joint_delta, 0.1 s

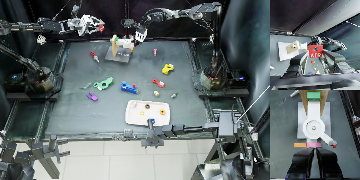R joints -35 15 10 13 41 -30, 252 -48 113, 10 41 -90, 97 -22 1, 0. L joints 38 -29 54 38 -15 -94, 208 150 272, 46 -86 -23, -35 -41 84, 47. Camera -883 -16 1017, 65 -2 -76, -2 -100 0

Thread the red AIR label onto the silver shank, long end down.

R503500500500499503500 L529517483552426572457
